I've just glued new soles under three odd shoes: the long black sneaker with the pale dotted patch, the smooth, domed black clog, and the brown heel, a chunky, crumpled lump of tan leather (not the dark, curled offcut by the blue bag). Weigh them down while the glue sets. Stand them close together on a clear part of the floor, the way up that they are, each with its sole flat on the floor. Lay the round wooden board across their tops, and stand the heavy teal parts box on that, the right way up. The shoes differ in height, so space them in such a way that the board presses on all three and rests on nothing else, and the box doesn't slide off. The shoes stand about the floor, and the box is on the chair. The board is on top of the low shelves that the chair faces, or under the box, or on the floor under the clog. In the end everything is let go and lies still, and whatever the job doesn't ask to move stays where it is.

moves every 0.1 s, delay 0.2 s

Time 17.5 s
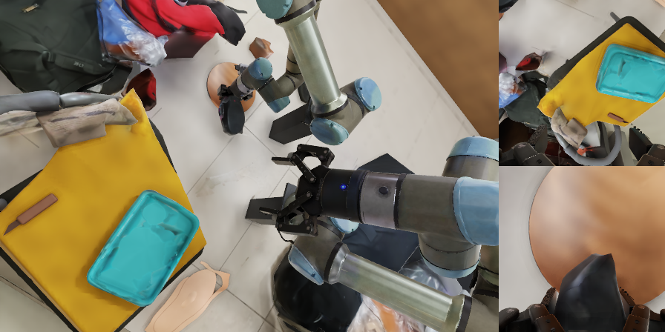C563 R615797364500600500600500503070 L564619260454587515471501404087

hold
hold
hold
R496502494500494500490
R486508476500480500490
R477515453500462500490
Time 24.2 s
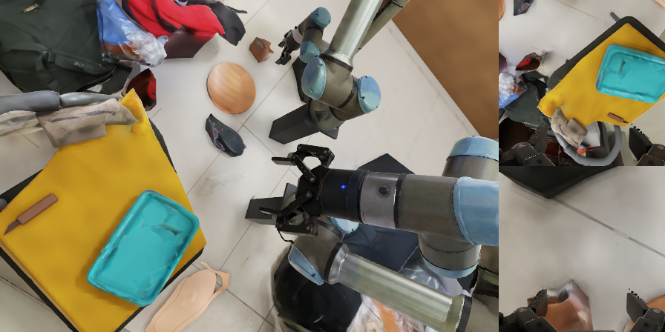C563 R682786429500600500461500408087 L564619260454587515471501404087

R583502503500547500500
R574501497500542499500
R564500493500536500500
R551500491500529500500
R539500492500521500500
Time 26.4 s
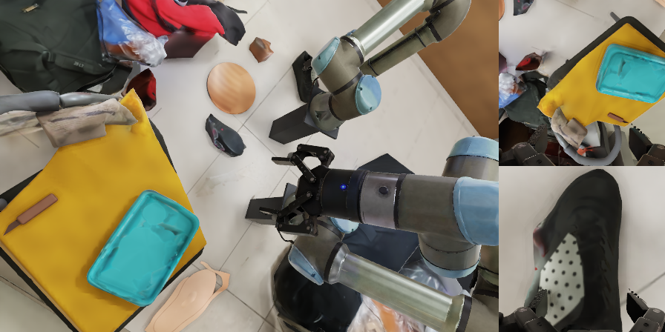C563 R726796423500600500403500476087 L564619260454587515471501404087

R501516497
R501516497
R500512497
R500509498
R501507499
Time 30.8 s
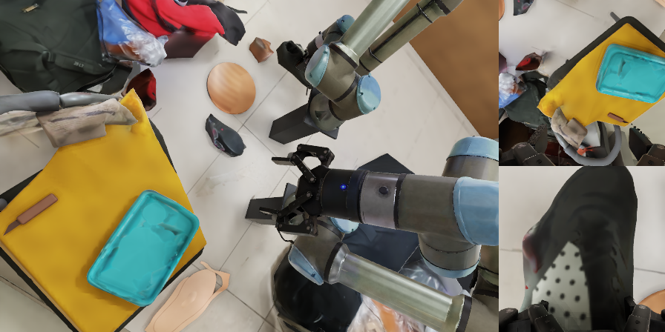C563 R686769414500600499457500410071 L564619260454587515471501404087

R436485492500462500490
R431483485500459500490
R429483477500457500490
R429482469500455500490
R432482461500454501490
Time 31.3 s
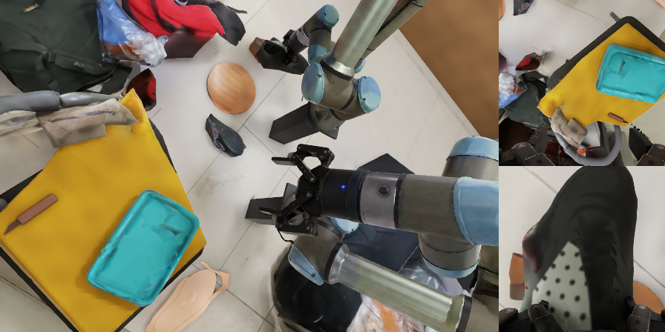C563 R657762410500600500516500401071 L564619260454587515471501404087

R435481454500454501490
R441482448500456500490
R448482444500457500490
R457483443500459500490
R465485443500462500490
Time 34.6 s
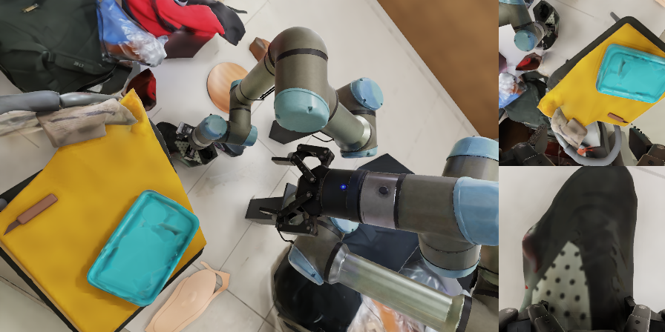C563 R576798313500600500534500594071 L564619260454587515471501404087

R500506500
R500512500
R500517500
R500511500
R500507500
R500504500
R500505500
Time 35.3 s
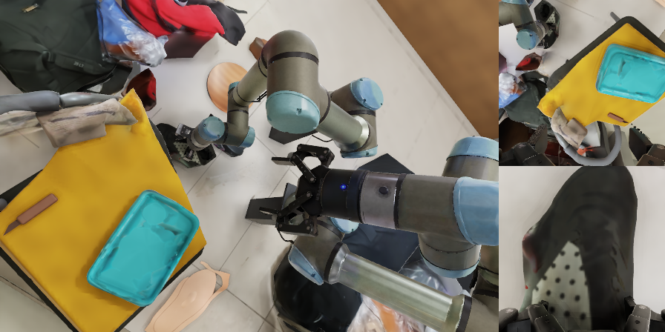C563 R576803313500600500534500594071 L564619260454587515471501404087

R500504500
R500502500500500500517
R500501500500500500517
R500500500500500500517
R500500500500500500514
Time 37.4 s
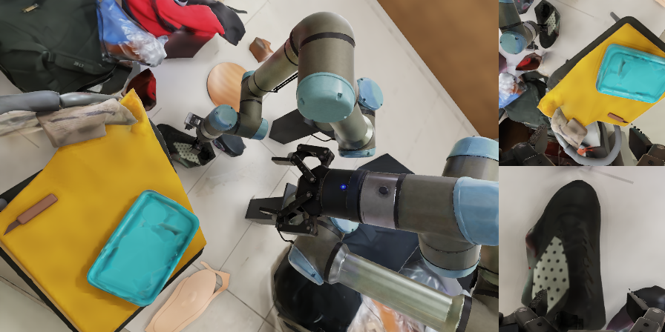C563 R582783322501600500540500592087 L564619260454587515471501404087

R529464542500510500500
R529464543500509500500
R529464543500510500500
R530464543500509500500
R530464542500510500500
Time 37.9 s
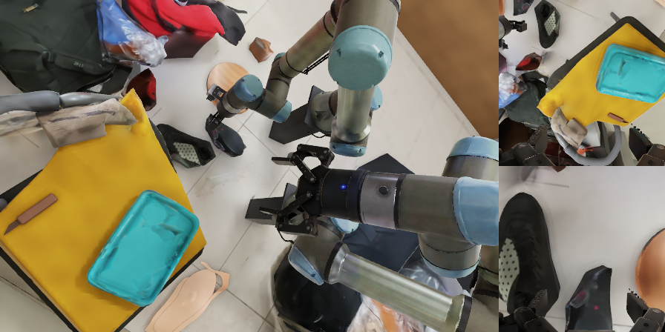C563 R597765343500600500555500583087 L564619260454587515471501404087

R530464543500509500500
R531465543500510500500
R531464543500510500500
R530464542500510500500
R530464543500510500500
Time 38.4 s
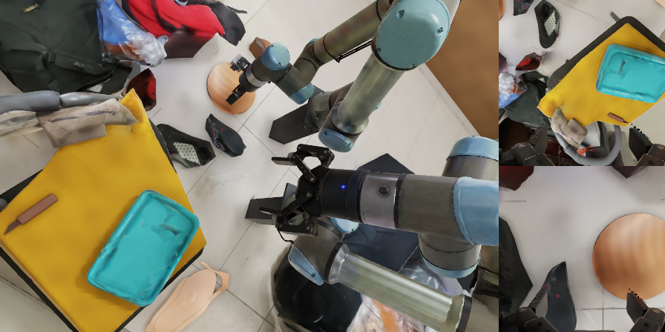C563 R609750361500600500566500575087 L564619260454587515471501404087

R530465543500509500500
R520478527500506500500
R508490511
hold
hold
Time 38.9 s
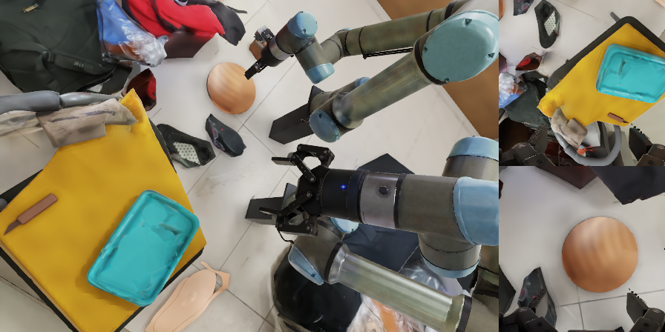C563 R619738375500600500574500567087 L564619260454587515471501404087

R501502505
R503508520500502500500
R508517543500503500500
R516528563500505500500
R527538576500506500500
R541547581500507500500
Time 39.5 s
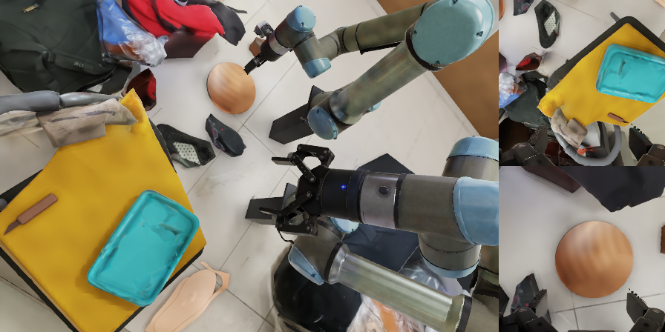C563 R623745392500600500577500564087 L564619260454587515471501404087

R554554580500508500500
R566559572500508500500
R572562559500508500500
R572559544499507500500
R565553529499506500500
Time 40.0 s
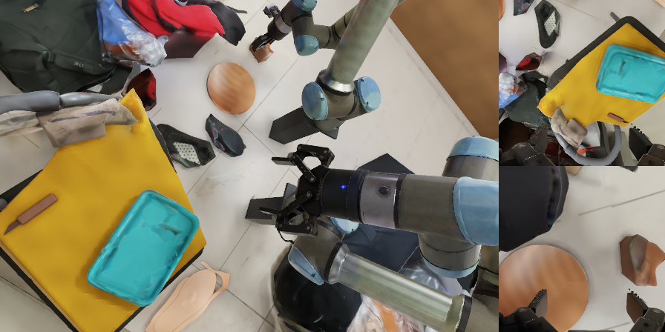C563 R646767422500600501583500555087 L564619260454587515471501404087

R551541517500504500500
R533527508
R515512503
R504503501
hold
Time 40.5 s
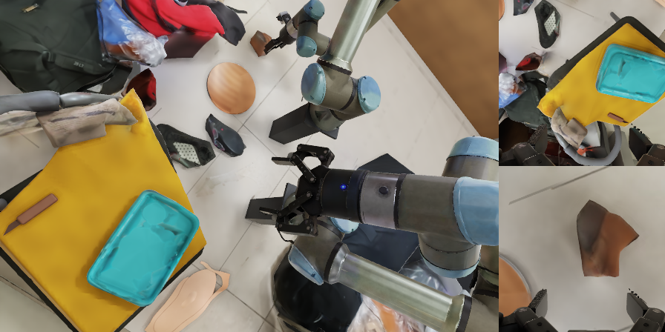C563 R666784431500600500586500550087 L564619260454587515471501404087

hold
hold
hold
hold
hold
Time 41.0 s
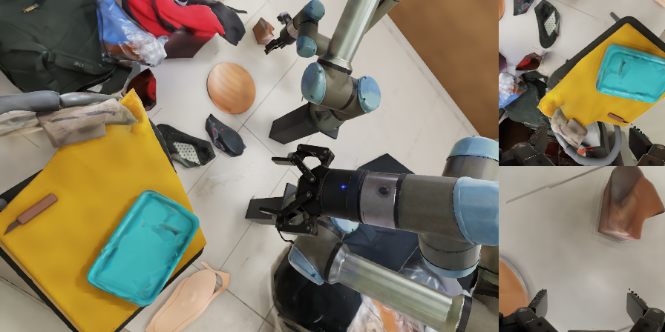C563 R666784431500600500586500550087 L564619260454587515471501404087

R501501505500504500500
R503503511500507500500
R504504516500509500500
R504504516500508500500
R503504515499508500500
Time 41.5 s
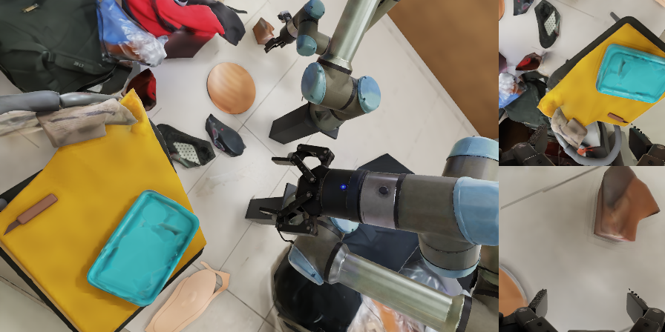C563 R667785435500600501590500543087 L564619260454587515471501404087

R502503509500505500500
R501504509500504500500
R501506510500504500500
R501509514500505500500
R500509513500505500500
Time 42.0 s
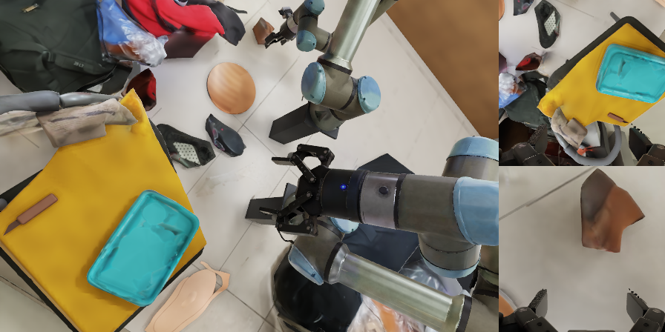C563 R668787440500600500594500535087 L564619260454587515471501404087

R500509513500505500500
R499507512499504500500
R498509510
R497511509
R497514509
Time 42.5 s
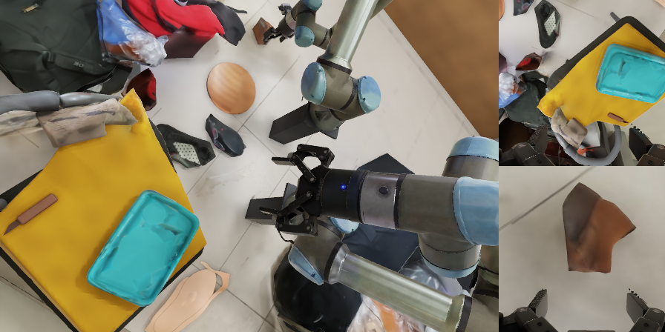C563 R668791446500600500596500530087 L564619260454587515471501404087

R496514509
R496513509
R496513508
R497513508
R496513508
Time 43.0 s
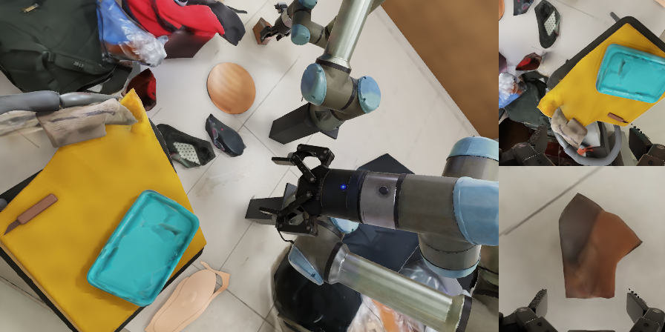C563 R667797450500600500596500530087 L564619260454587515471501404087

R497510506
R497507504
R499505502
R498504502
R499502500500500500460
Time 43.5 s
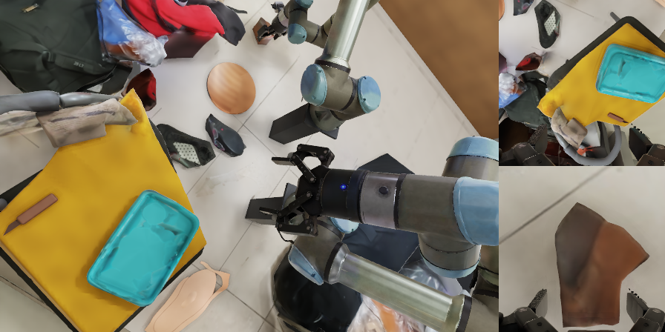C563 R666801453500600500596500530087 L564619260454587515471501404087

R499501500500500500460
R500500499500500500460
R500500500500500500460
R499500499500500500460
R499500500500500500460
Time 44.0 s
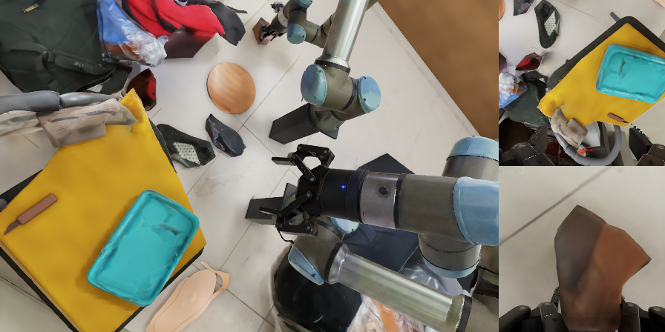C563 R666801453500600500596500529047 L564619260454587515471501404087

R499500500500500500460
R500500500500500500460
R500500500500500500460
hold
hold
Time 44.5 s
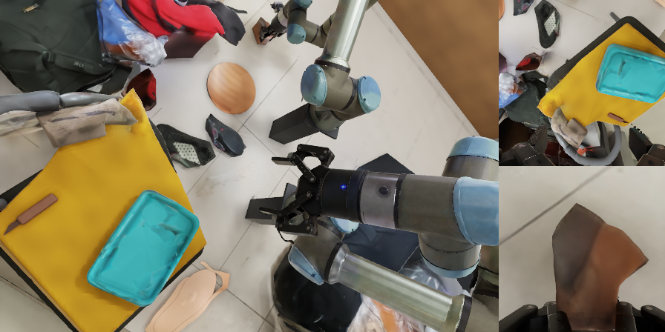C563 R666801453501600500596500529044 L564619260454587515471501404087

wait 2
R500494500
R500488500
R500470500
R500457501500500500460
R490452483501494500460
R481458466501488500460
R473462451500483500490
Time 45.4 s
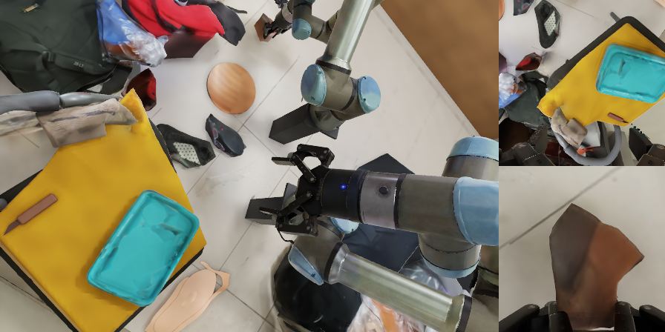C563 R665788452500600500595500530042 L564619260454587515471501404087

R474461454500483500490
R474461454500483500490
R474462453501482500490
R474462454501482500490
R474462453501483500490
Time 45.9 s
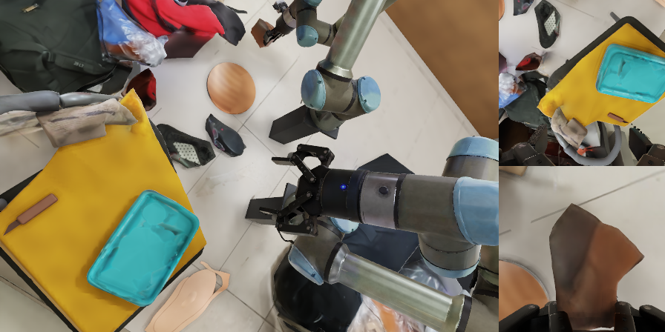C563 R653771430500600500584500555042 L564619260454587515471501404087

R474462453500483500490
R474462452500483500490
R474462453500483500490
R474462453500483500490
R484476471500489500490
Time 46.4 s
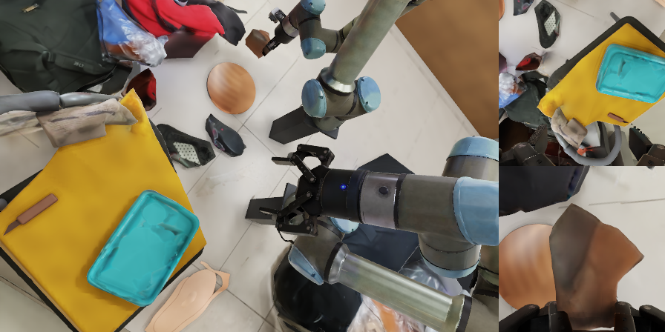C563 R642754408500600500566500575042 L564619260454587515471501404087

R493490488500495500490
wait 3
R499499500501498500490
R497497498501493500490
R495495494501486500490
R492493491500479500490
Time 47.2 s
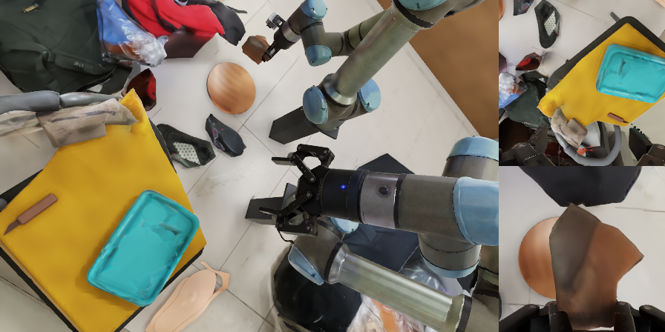C563 R637748400500600500556500583042 L564619260454587515471501404087

R490491487500472500490
R488489485500467500490
R487488484501464501490
R487488482501463501490
R487488481501462500490
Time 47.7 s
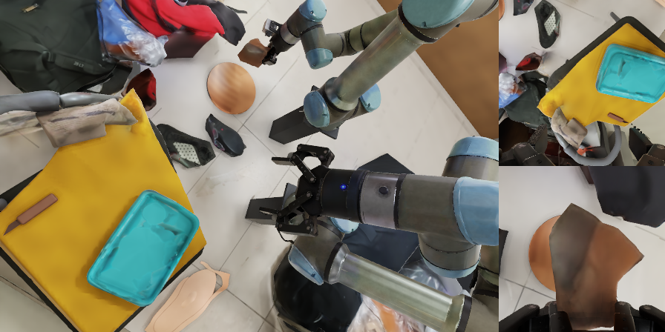C563 R633743395500600501515499599042 L564619260454587515471501404087

R488489480500463500490
R490490482500465500490
R491490484500469500490
R493492485501473500490
R495494489501480500490
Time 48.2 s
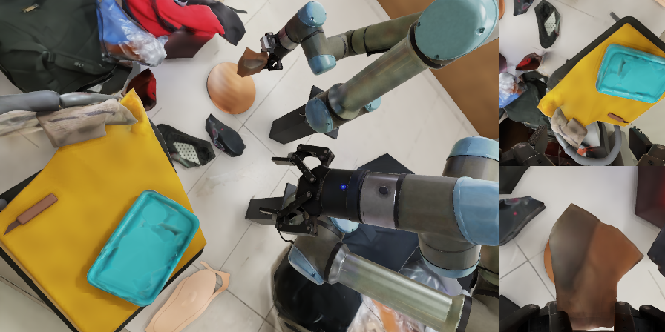C563 R627738386499600501456498590042 L564619260454587515471501404087

R498497493500487500490
R499498497500495500490
hold
hold
hold
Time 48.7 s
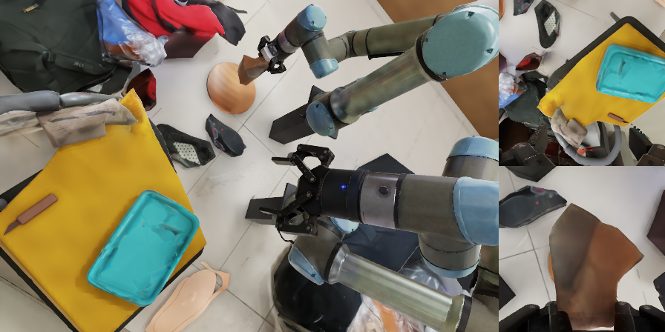C563 R626737383498600501443498582042 L564619260454587515471501404087

hold
R497501500
R489505502500499500490
R477512504500498500490
R466520504500497500490
R456530501500497501490
R449540495500496501490
